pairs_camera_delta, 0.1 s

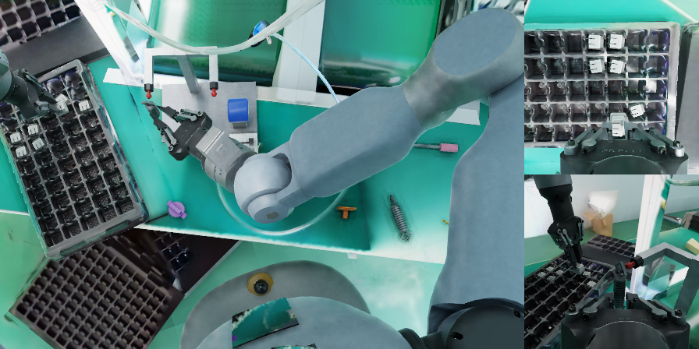R -191 -112 1001, -67 -45 59, 63 -77 12, 16. L -408 -134 1091, 19 10 98, -40 -90 17, 17. Camera 1129, 0 -18 -98

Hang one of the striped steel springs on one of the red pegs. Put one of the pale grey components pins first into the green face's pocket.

R: position x=+0 y=-8 z=+0 rotation rx=+0.2 ry=+0.0 rz=+0.1 grip=-15 | L: position x=+0 y=+0 z=+0 rotation rx=+0.0 ry=+0.0 rz=+0.1 grip=-9
